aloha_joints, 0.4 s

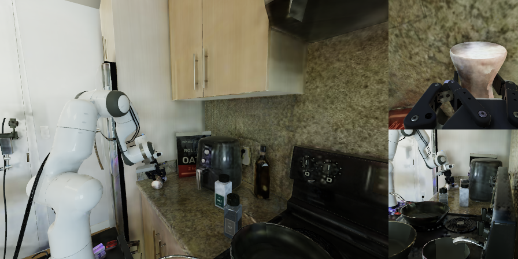R joints 33 18 4 -127 -37 154 29, 486 342 29, 32 -6 -95, -58 78 -25, 58. Camera 27 -648 530, 61 78 -14, 79 -62 -2
[0.581, 0.313, 0.067, -2.223, -0.639, 2.681, 0.499, 0.66]

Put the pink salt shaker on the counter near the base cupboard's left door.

[0.579, 0.325, 0.070, -2.219, -0.634, 2.688, 0.493, 0.29]
